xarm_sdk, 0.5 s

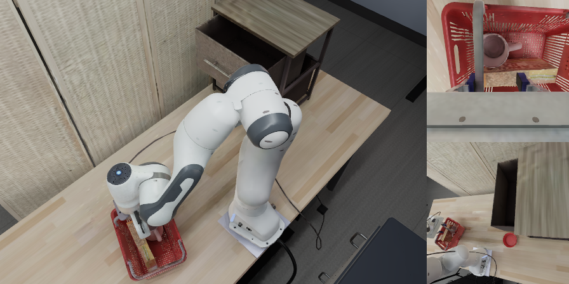R 201 342 189, 0 -2 -100, -95 32 0, 59. Camera -330 514 1315, 42 -41 -81, -70 -71 0
arm.set_servo_cartesian([201.3, 341.7, 188.8, -179.8, -1.2, -108.4])
arm.set_gripper_position(634)

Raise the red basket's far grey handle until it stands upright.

arm.set_servo_cartesian([198.0, 335.8, 196.8, -179.7, 0.0, -109.5])
arm.set_gripper_position(638)
